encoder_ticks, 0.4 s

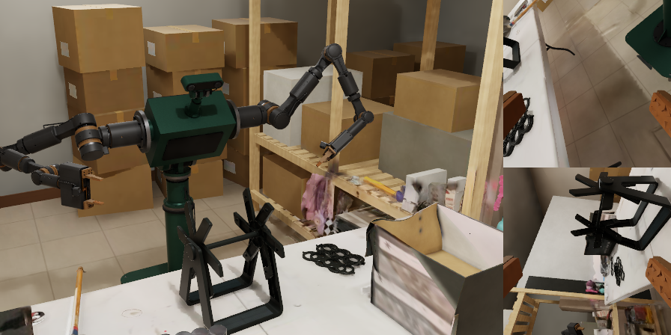R joints 83 -31 103 136 48 10 -95, 506 -452 269, 84 54 2, 7 -7 -99, 72. L joints -124 49 146 -117 -11 -74 15, 459 444 201, 0 -82 -57, -77 36 -53, 72. Base. Head 0 33. Camera 2138 -796 932, -82 45 -34, 48 88 0
2990,1699,3224,3591,2591,2164,966,72,639,2602,3709,721,1918,1211,2217,72,0,0,2048,2048,2427

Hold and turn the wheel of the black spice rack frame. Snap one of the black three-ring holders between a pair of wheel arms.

2990,1699,3224,3591,2591,2164,966,72,639,2602,3709,721,1918,1211,2217,71,18,-8,2043,2048,2426
